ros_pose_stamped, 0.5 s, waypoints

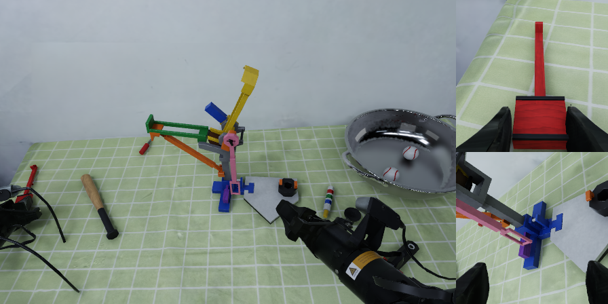R 281 -80 124, 84 42 -35, 6 -71 -70, 60. L 409 545 20, 91 21 -37, 22 -98 -1, 33. Camera 13 14 547, 71 4 -70, 0 -100 -7
right_pose: {position: {x: 0.2806, y: -0.0802, z: 0.1244}, orientation: {x: -0.808, y: 0.156, z: -0.452, w: 0.345}}
right_gripper: {position: 0.0595}
left_pose: {position: {x: 0.4088, y: 0.5448, z: 0.0202}, orientation: {x: -0.823, y: -0.090, z: -0.557, w: 0.064}}
left_gripper: {position: 0.0331}

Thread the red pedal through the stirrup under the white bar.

right_pose: {position: {x: 0.2766, y: -0.1110, z: 0.1286}, orientation: {x: -0.808, y: 0.155, z: -0.451, w: 0.345}}
right_gripper: {position: 0.0603}
left_pose: {position: {x: 0.3998, y: 0.5065, z: 0.0689}, orientation: {x: -0.823, y: -0.085, z: -0.558, w: 0.066}}
left_gripper: {position: 0.0000}
